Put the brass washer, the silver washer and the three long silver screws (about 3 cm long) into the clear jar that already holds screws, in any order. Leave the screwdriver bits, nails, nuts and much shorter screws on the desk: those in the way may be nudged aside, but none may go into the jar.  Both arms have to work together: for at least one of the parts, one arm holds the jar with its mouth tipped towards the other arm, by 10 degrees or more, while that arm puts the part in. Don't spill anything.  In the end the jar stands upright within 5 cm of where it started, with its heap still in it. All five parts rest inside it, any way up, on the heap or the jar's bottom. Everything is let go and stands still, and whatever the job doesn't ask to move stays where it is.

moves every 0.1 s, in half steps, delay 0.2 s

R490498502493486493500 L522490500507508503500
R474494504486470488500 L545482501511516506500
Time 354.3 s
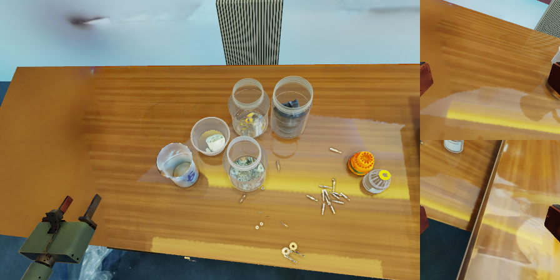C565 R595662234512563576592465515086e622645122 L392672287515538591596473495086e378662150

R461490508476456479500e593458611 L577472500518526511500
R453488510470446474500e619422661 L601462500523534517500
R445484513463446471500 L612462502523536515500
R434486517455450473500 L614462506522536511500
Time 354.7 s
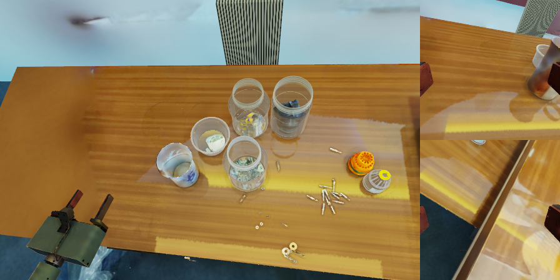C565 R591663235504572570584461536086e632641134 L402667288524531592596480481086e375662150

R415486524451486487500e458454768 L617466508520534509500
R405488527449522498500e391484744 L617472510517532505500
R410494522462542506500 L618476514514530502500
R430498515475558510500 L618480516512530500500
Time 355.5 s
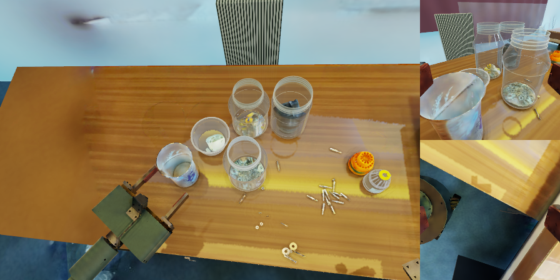C565 R563662242507598516594488533086e616630208 L455656292566513574575501433086e368668180

R449508512491566509469 L585490515503518495500
R449508512493568509469 L561490513503512495500
R449510512495568509483 L530496507501506496500
R451510512495568507500e429526499 L507498503
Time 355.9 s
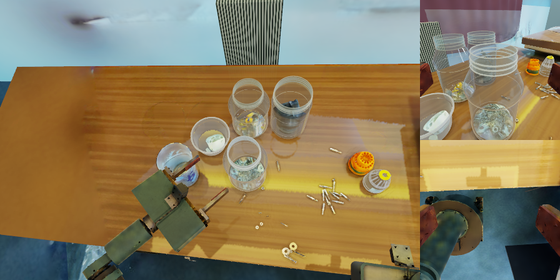C565 R554664245505600506598496480066e600637212 L476654295577508563564502423086e372669196

R451510512497568507500e428526495
R449512510499568506500
R451512512499570504500
R452512514500570502500
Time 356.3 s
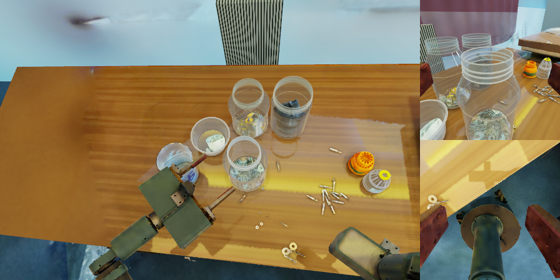C565 R544667247502600501573499432057e587641212 L479654295578508562562502421086e373668199

R452512514500568502500
R451512512500568502500
R451514512502568502500
R452514514502568500500
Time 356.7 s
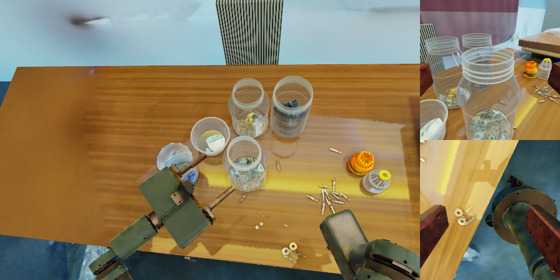C565 R536670250501600499526499403056e575644211 L479654295578507562562502422086e373668199

R452520514502570500500e432510480
R452526514502570502500e433510474
R463548508500548502500
R475568506500526502500
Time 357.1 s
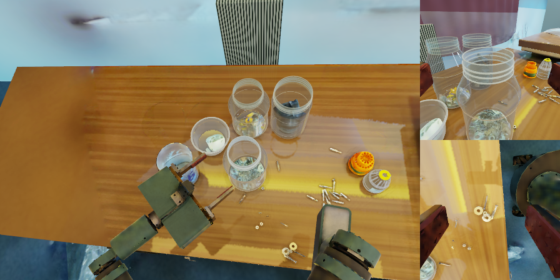C565 R527674253502600500471500404056e564646208 L479654295578507562562501422086e373668199

R486564502502510502500
R494552501
R496524501
R496504501
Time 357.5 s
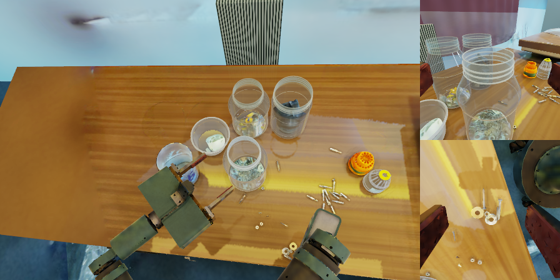C565 R522687254501600499454500411056e560649203 L479654295578507562562501422086e373668199

R494496503
R494496503
R494496501
R494496501
R496498503
R498498500
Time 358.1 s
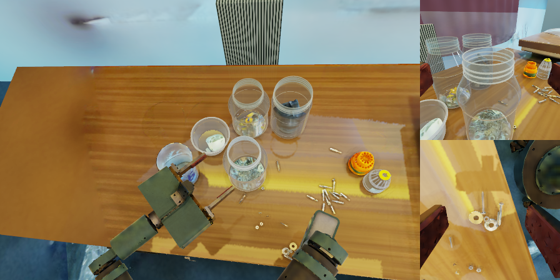C565 R522689254501600499454500411056e560651201 L479654295578507562562501422086e373668199

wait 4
R503518504500502500460 L514508510
R503536506500502500460 L526518522
R505538503498502500470 L531518529
R503534504500502500488 L533516529
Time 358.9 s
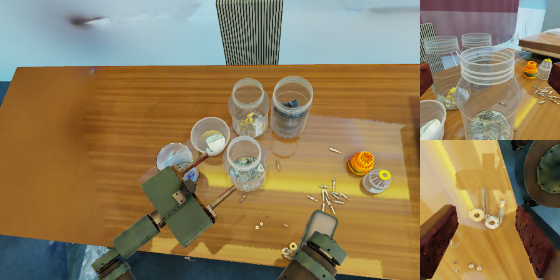C565 R522691255500600500454500411033e561651201 L480655297578507562562501422086e375668200

R500526502500500500495 L533510527
R500518500 L533506527
R500516500 L531502528
R502516500 L530500526
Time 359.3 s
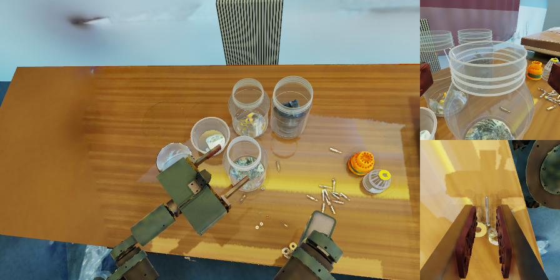C565 R522698255500600500453500412013e562652199 L487659302578507562562501422086e382668204

R502514500 L528500524
R500514500 L526500522
R500508500500500500487 L514498512500500500472
R500502500500500500487 L505496503500500500472
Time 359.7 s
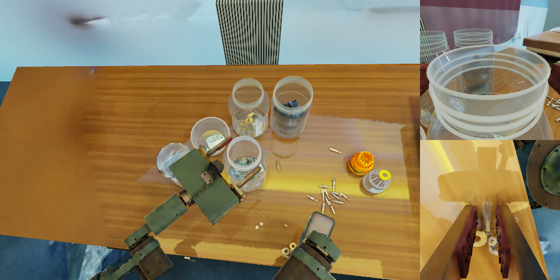C565 R522701255500600500453500412013e562653199 L493659308578507562562501422086e387666209

L500500500500500500485
L500500500500500500488
L500500500500500502488
L500500500500500500488
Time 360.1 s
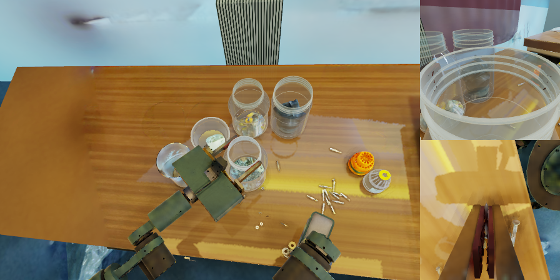C565 R522701255500600500453500412002e562653198 L494659309578508562562501422071e389666210

R500484500 L500490500
R500468500 L500478500
R500460500 L500474500
R500458500 L500472500
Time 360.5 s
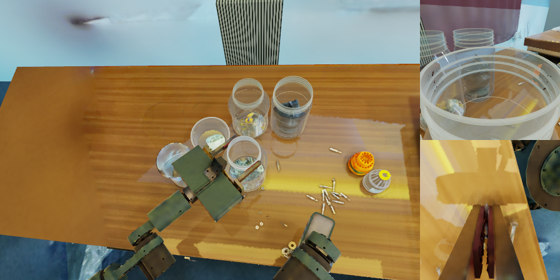C565 R523700255501600499453500412002e562653199 L494659309578508562562501422071e389666210

R500476500 L500484500
R500494500 L500494500
hold
hold
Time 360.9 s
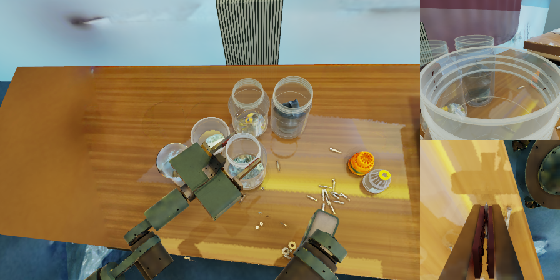C565 R523694255500600500453500412002e562651201 L494655309578508562562501422071e389666211

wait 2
R486482500506490501499 L500498486505498505490
R471464498512478502499 L498500474509498509490
R459450498517470505499 L497500456514498514490
R457446497519468505499 L495502444519496519490
R457444497519468505499 L493500432524496521490
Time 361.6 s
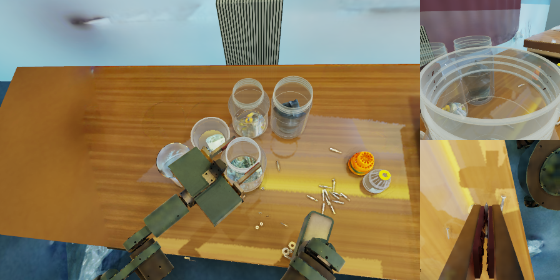C565 R519689255499600506463505407002e561651201 L494654305577509563563508423071e390667206

R455444497519468505499 L492502422526494522490
R455444497519468505499 L487506421526494524490
R455444497519466505499 L484508424524494525490
R457444499519466505499 L476512425526494526490
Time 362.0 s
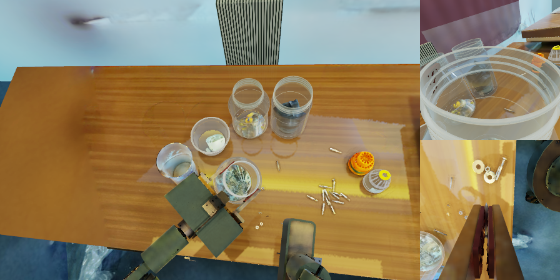C565 R511679255493598517482516403002e560650202 L493654292574508567562529427071e391670192

R457444499519468507499 L474512425526496526490
R455444497519468507499e485490506 L468518428524496525490
R455444497519466505499e483488507 L463522431526496524490
R455444497519468505499 L465520443524496523490
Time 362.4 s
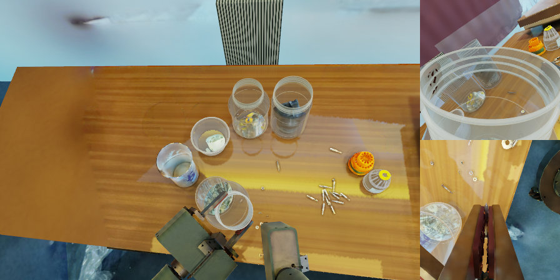C565 R501665254482594529509531405002e559647205 L488655275569508572557556439071e390669170

R455442497519468505499 L468518452517496520490
R449452500519466505499 L476514465512498512490
R446460505519468507499 L484510476509498509490
R454492513513478504499 L492504489505498505490
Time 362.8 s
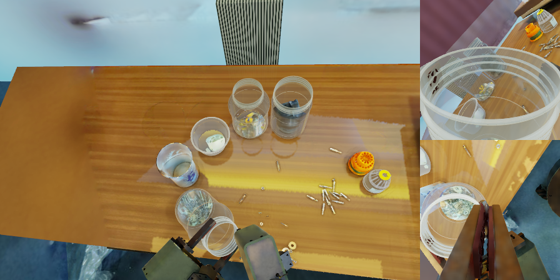C565 R491654254470589536530544415002e556645207 L481659263567506574549571450071e388664153

R461522520509486503499 L497502496
R469536521504492501499
R479542520
R481544519e493512483
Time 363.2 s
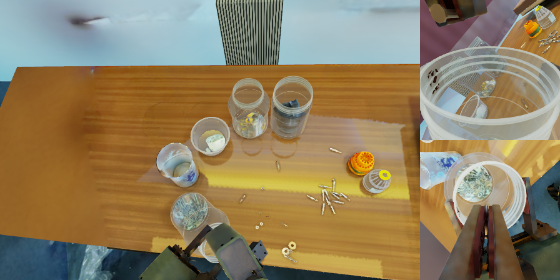C565 R480652256461584538541553426002e556644208 L479660261566506575548574452071e388662148

R481544519e489512483
R480540517
R482536515
R491520507500500500514
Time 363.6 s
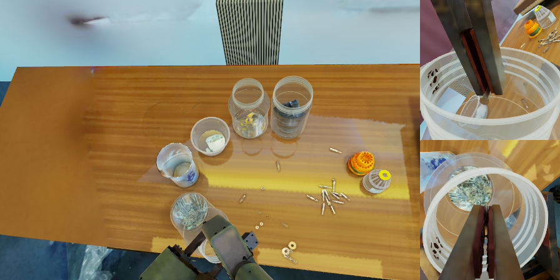C565 R477662261461584538541553426002e556646206 L479660261566506575547574452071e388662148

R498506502500500500510
hold
hold
hold
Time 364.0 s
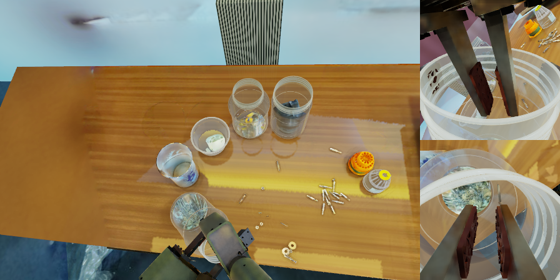C565 R475666263462584538541552426012e556646205 L479660261566506575547574452071e388662148

hold
hold
hold
hold
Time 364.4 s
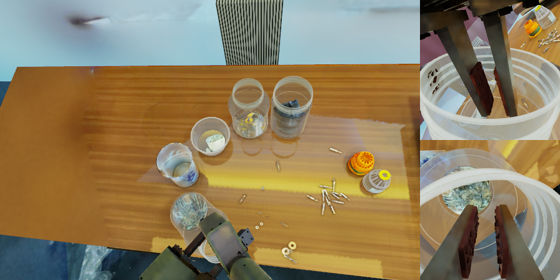C565 R475666263462584538541552426011e556646205 L479660261566506575547574452071e388662148

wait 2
R509480491
R517460481
R525446476
R528440473
R549470476489520498518
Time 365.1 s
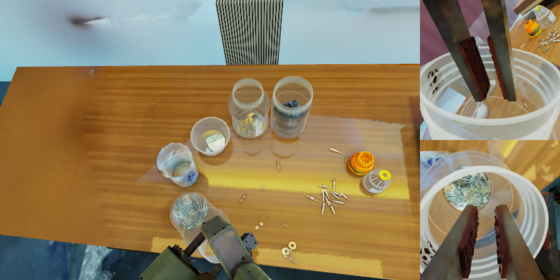C565 R478661260462584538542552426011e556646205 L479660261566506575547574452071e388662148

R567502477479538493518
R572534484472548492507
R569554491470554491500e481518471
R569562491468554491500e481518471
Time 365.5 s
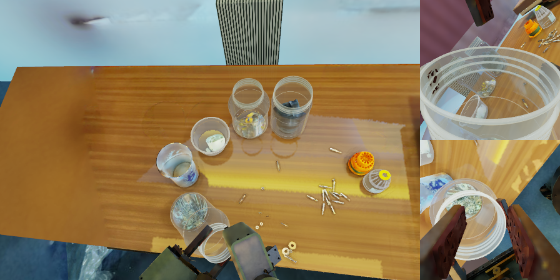C565 R489657255471589536527543414029e554645205 L479660261566506575547574452071e388662148

R569562489468554493500
R571562491468554491500
R569562491468554491500
R567566489470552491500
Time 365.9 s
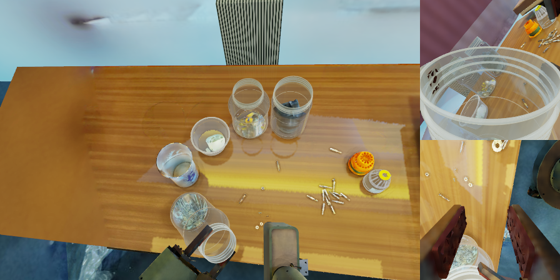C565 R504669253489597522491521403029e552649200 L479660261566506575547574452071e388662148

R567570489470550493500
R543574493481534495500
R522576497491516497500
R508566499496506499500
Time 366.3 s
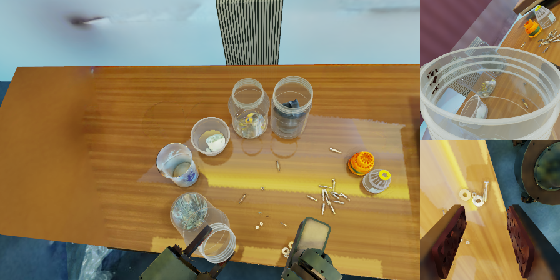C565 R518683251499600503456503410029e552651198 L479660261566506575547574452071e388662148

R502554500e499512478
R500528500e494508485
R500508498
hold
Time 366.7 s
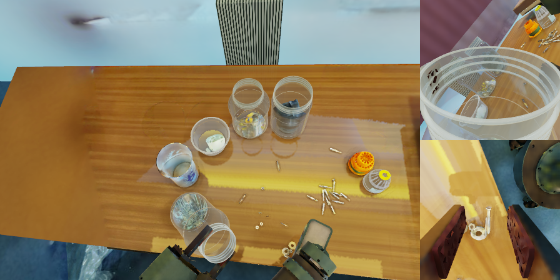C565 R520696251501600500452500412029e554654194 L479660261566506575547574452071e388662148

hold
hold
R498510500500500500486
R496520503500500500486
R496520503500500500494
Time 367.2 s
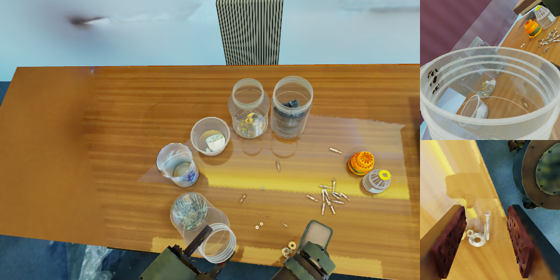C565 R520697251501600500451500413025e554654193 L479660261566506575547574452071e388662148

R498518502
R500514500
R502510498
R500506500500500500484
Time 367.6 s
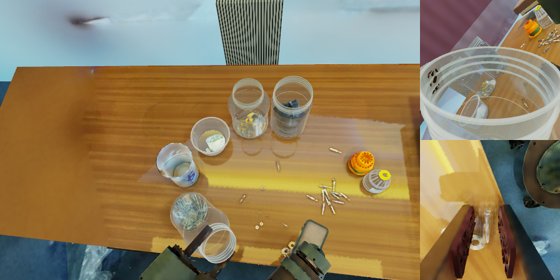C565 R519700251500600500452500412016e554654193 L479660261566506575547574452071e388662148

R500502500500500500484
hold
hold
hold
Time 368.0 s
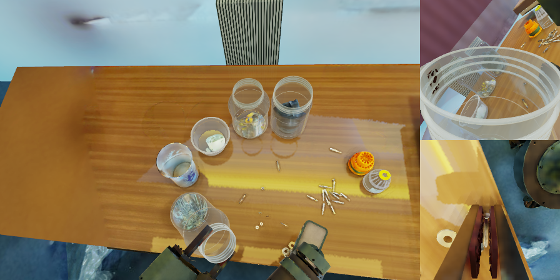C565 R518701251500600500452500412004e554655192 L479660261566506575547574452071e388662148

R500484500
R500468500
R500460500
R500458500
R498476500
R498494500
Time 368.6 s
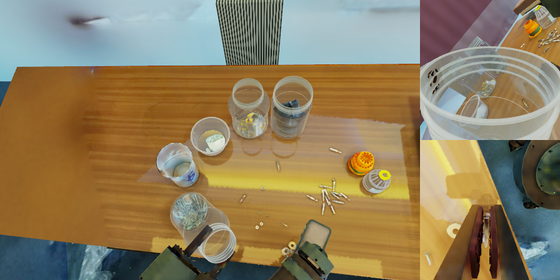C565 R520696251501600500452500412004e553654194 L479660261566506575547574452071e388662148

hold
hold
R484480503507488503497
R470460505515474504497
R452438506523460506497
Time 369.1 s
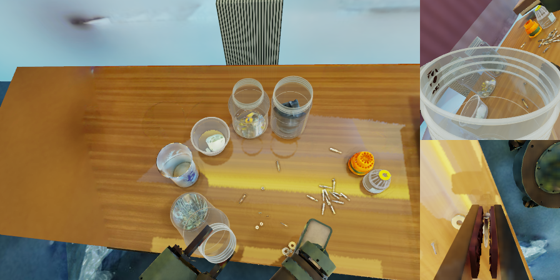C565 R519694251501600500452500412004e553653194 L479660261566506575547574452071e388662148

R440422505530450507497
R434416506530446509497
R432416507530446509497
R432416507532446509497
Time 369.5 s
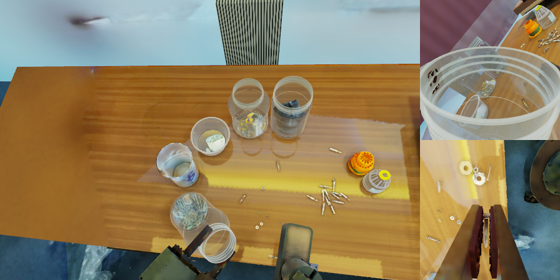C565 R508679252493598517483516403004e552652196 L479660261566506575547574452071e388662148

R434414506532446509497
R434416506532446509497e491482520
R432416507532446509497e489480520
R437458514523460506497
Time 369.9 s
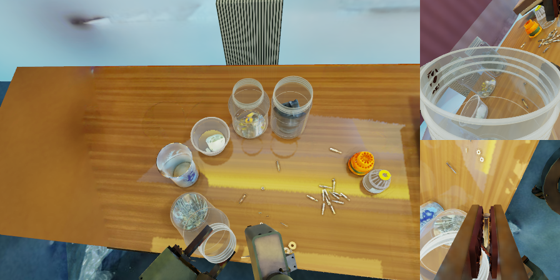C565 R494662254476591533521538410004e552649200 L479660261566506575547574452071e388662148

R445502523515474504497
R463530522506488501497
R477540520
R481542519
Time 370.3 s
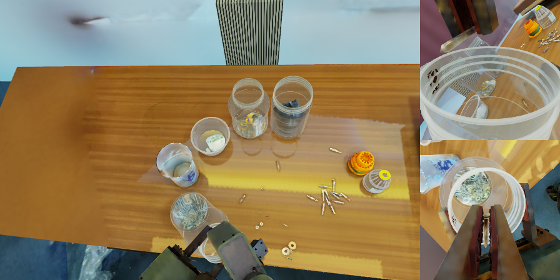C565 R481654257462584538541552425004e551647202 L479660261566506575547574452071e388662148

R481542519
R482540517
R484538515
R491520509500500500514
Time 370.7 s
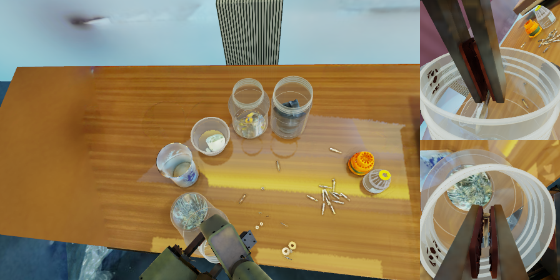C565 R476663262461584538541553426004e551648201 L479660261566506575547574452071e388662148

R500504502500500500508
hold
hold
hold
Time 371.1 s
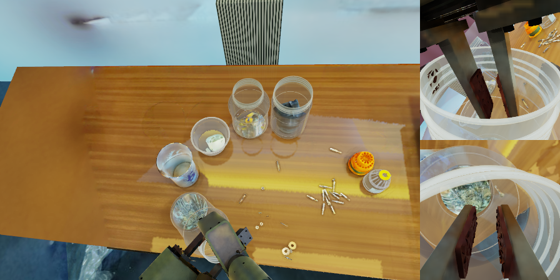C565 R475667263462584538542552426013e551648201 L479660261566506575547574452071e388662148

hold
hold
hold
hold
